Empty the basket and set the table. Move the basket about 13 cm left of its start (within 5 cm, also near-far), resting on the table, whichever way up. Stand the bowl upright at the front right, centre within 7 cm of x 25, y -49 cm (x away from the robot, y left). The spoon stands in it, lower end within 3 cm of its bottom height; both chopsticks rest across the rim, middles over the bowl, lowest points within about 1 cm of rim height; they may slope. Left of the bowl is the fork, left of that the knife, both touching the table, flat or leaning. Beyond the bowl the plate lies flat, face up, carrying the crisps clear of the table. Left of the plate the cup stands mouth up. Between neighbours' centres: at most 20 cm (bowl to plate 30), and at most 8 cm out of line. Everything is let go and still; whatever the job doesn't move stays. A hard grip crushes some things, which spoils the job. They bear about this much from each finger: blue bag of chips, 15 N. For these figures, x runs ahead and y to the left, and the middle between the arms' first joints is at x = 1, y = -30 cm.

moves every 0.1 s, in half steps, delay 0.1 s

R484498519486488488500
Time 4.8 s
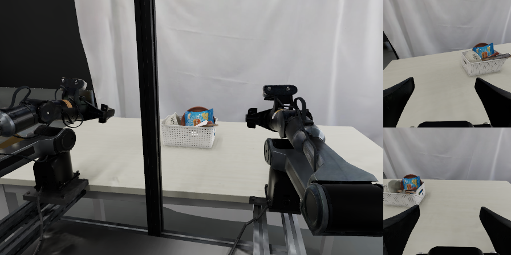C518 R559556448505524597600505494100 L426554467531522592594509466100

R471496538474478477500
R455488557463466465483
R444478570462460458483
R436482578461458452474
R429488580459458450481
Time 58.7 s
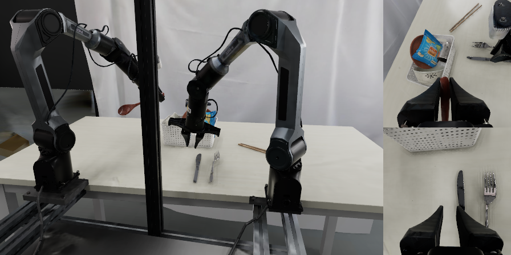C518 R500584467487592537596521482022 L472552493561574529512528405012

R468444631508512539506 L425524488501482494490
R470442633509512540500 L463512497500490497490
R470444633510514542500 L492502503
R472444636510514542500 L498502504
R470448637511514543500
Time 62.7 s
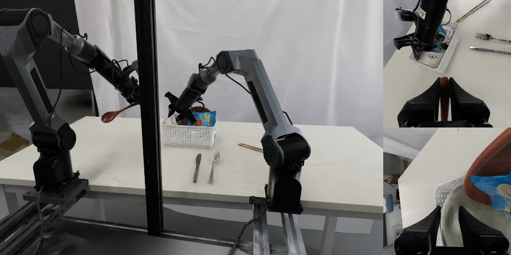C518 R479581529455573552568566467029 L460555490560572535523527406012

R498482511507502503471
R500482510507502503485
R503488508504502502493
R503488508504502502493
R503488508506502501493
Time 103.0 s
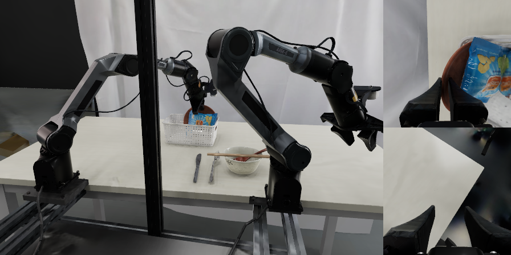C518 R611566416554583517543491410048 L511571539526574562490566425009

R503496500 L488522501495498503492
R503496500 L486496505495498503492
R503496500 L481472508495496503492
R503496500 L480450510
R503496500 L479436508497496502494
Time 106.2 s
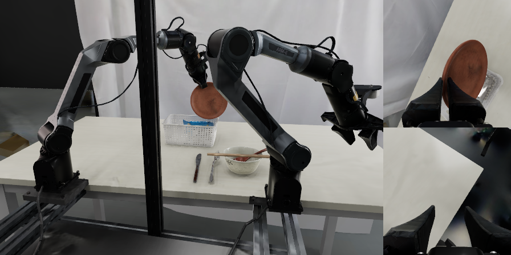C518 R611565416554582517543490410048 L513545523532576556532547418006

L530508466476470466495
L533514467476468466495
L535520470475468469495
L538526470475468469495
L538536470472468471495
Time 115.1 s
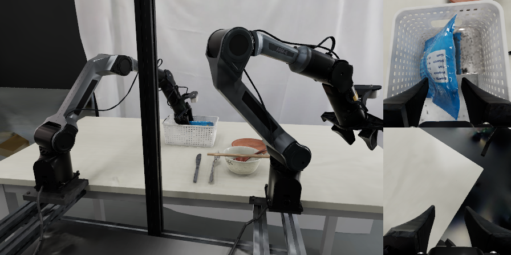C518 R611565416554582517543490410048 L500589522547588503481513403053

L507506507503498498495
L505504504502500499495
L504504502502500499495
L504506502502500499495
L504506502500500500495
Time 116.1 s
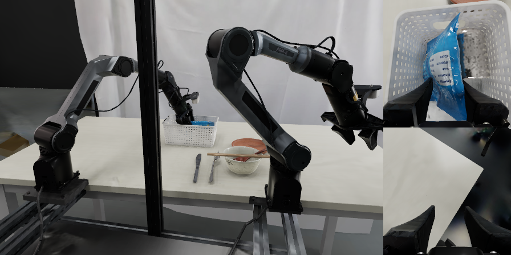C518 R611565416554582517543490410048 L502590523548588504481515403039

L502508499
L502508499
L502508499500500500495
L502508499500500500495
L502508499500500500495
L500510497498500501508
L500510497
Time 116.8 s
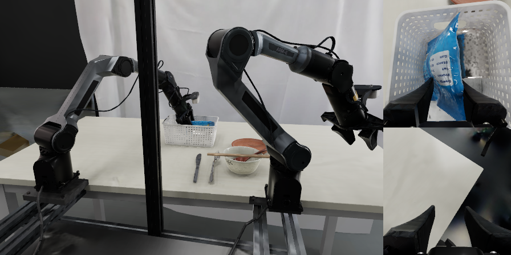C518 R611565416554582517543490410048 L502590523548587505481516403036

L500510497
L500510497
L500510497
L502512499
L502512499
L500510497
L499512496
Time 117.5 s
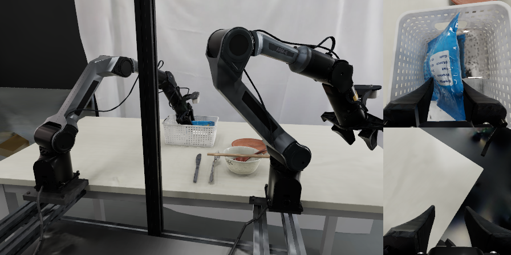C518 R611565416554582517543490410048 L502590524548587505481516403036

L498494494
L497476495
L494458495
L492444496
L492424499504498499500
L492412503509498496500
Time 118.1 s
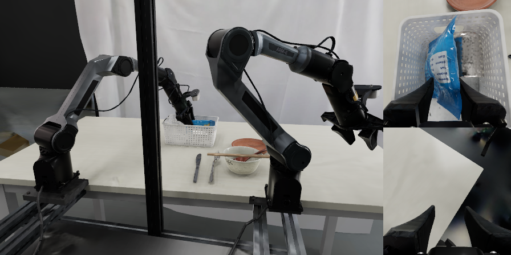C518 R611565416554582517543490410048 L502586523548588503480514403035

L493400505511498492500
L495396503511498492500
L500500500500500500500
L500500500500500500500
L497510502
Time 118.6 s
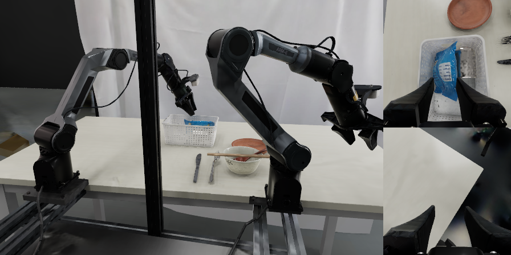C518 R611565416554582517543490410048 L502573522551586506480519404035

L495498503
L497494502
L497494502
L475504503500496503519
L456516504496494505519
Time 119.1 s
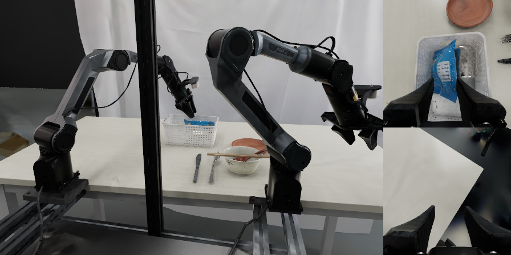C518 R611565416554582517543490410048 L502574522550586505480517404040

L462512502496496505510
L474502509
L487492509
L492490506
L495490503
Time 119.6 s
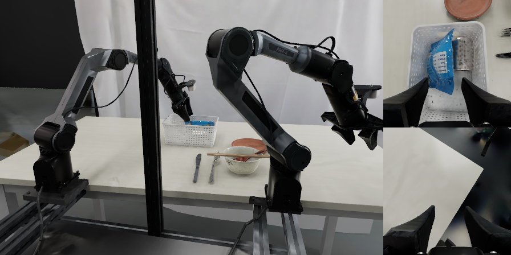C518 R611565416554582517543490410048 L498577522548588503481514403053

L493492505
L493490505
L492490503
L494492502
L493492505
L493490505
L493490505
L493490505
L505510507
L514526510
L514526512
L517530513
L520526510
L520524510
L516516508
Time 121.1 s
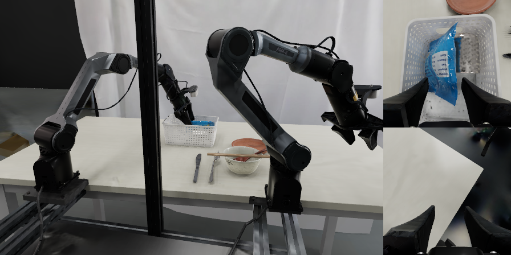C518 R611565416554582517543490410048 L500584523547588503481513403053

L513512508
L513508508
L513508508
L513510508
L513510508
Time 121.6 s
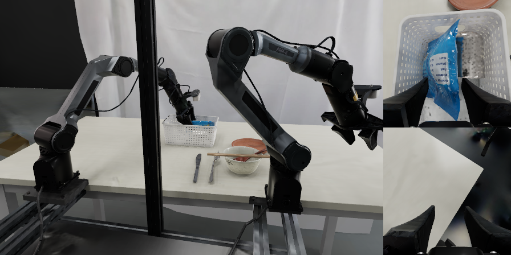C518 R611565416554582517543490410048 L502587523547588503481514403053

L512506506
L509500506
L507494507
L506492505505498497495
L506492505505498497495
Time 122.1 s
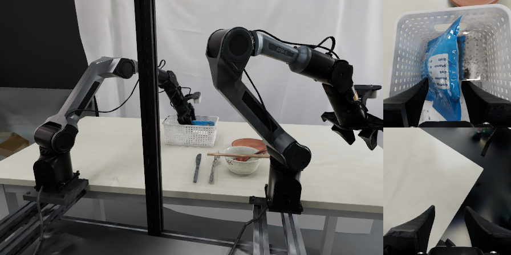C518 R611565416554582517543490410048 L503590523547588504481514403053

L505494504503498498495
L507492503503500498495
L506492501502500499495
L506492501502500499495
L506492501502500499495
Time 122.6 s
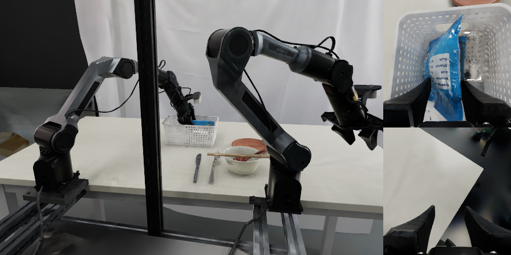C518 R611565416554582517543490410048 L503590524547588505482515403044

L506492501502500499495
L504494499
L504496499
L503496500
L503496500
L503496500502500499495
L503496500502500499495
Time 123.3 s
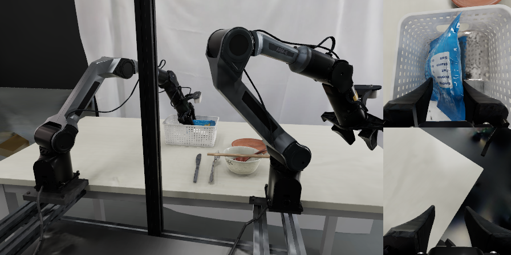C518 R611565416554582517543490410048 L503589524547588505482515403038

L503496500502500499495
L503498500502500499495
L503498500502500499495
L504498499502500499508
L503500498
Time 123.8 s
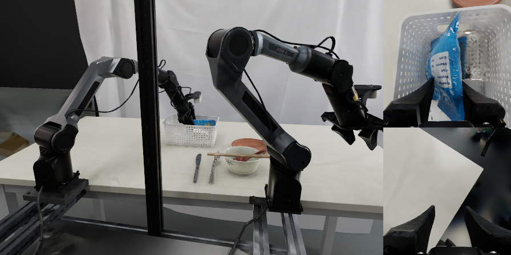C518 R611565416554582517543490410048 L503589524548588505482516403034

hold
hold
hold
L503502498
hold
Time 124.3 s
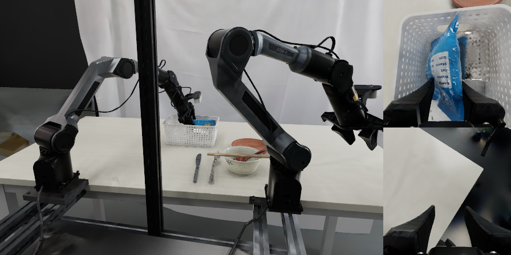C518 R611565416554582517543490410048 L504589524548588506482516403034

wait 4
L499492498
L496480501
L496472501
L496466501
L494458502
L493454505
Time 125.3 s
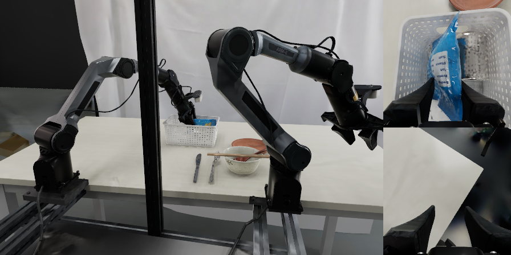C518 R611565416554582517543490410048 L504588524548588505481515403033

L493452507
L493450510
L491436509505498497500
L500500500500500500500
L500500500
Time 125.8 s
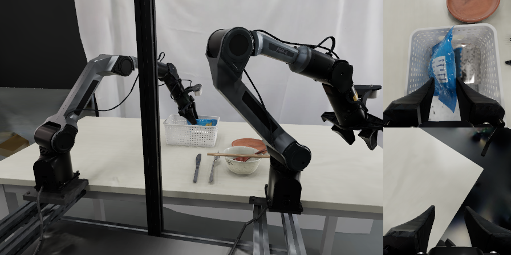C518 R611565416554582517543490410048 L504581523549587504481516403033

L498504501
L498500504
L495498506
L495498506
L495498506
L495496511506498501514
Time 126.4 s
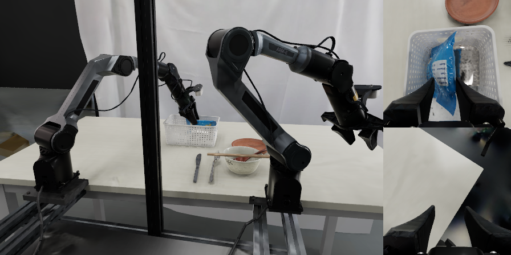C518 R611565416554582517543490410048 L505582522549587504480515403033

L496496515510498503500
L497496520515498504496
L495496521516498506495
L495494523519498506500
L493492525519496506500
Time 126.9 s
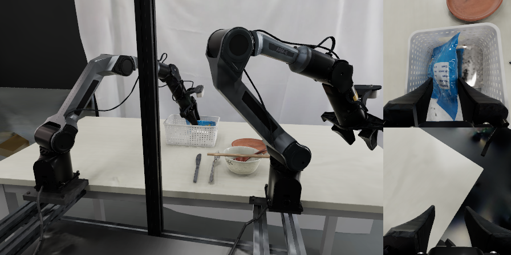C518 R611565416554582517543490410048 L506583523547588508480520404039

L493490527519496506500
L494490529521496505500
L492490530521496505505
L492492530521496505505
L497498530517496503500
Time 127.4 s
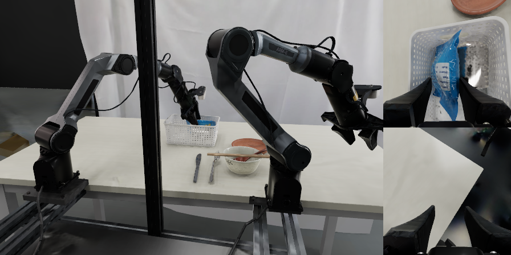C518 R611565416554582517543490410048 L506584525544588517478529407044

L499502526511496502500
L499502523507496500500
L500508520504496499500
L501510522
L502510520
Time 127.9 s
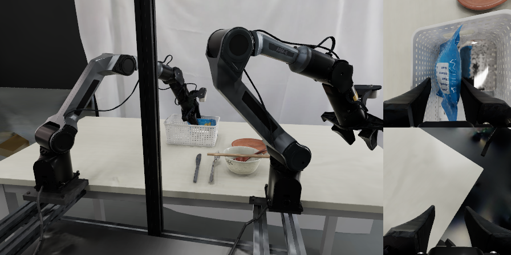C518 R611565416554582517543490410048 L507585527543588521479532408045

L504506519
L503502518
L499498516
L498494514
L496494515
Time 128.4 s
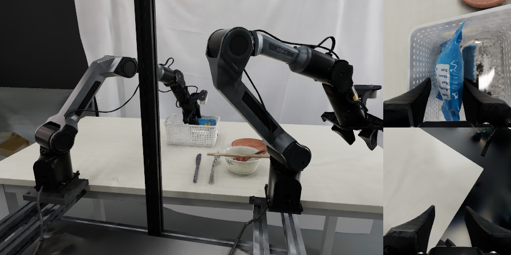C518 R611565416554582517543490410048 L508587528543588521479533408045

L496494515
L496494515
L496492515
L496494515
L497494512
L497496512
L497496512
L495496511
L495496511
L495496511
L495496511
L495496511
L495496511
L495496511
L496494515
L496492518503500500500
L498492514501502502500
